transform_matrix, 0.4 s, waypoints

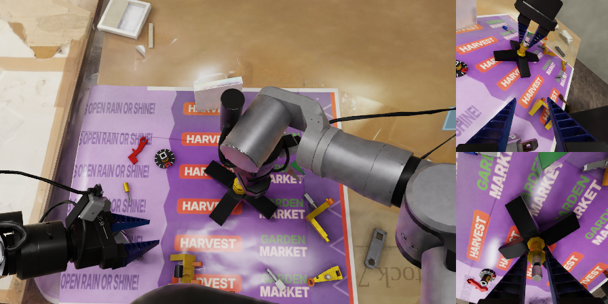R 377 10 71, 3 0 -100, -79 -61 -2, 31. L 223 169 118, 43 -78 -46, -64 -62 45, 55. Camera 153 -4 862, 34 7 -94, 21 -98 0
right matrix: 0.615 -0.788 0.026 0.377 -0.789 -0.615 0.004 0.010 0.013 -0.023 -1.000 0.071; gripper: 0.031
left matrix: 0.636 -0.644 0.425 0.223 -0.104 -0.617 -0.780 0.169 0.765 0.452 -0.460 0.118; gripper: 0.055

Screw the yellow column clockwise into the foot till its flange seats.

right matrix: 0.615 -0.788 0.026 0.376 -0.789 -0.615 0.004 0.011 0.013 -0.023 -1.000 0.071; gripper: 0.050
left matrix: 0.636 -0.644 0.424 0.223 -0.106 -0.617 -0.780 0.169 0.764 0.451 -0.461 0.119; gripper: 0.056
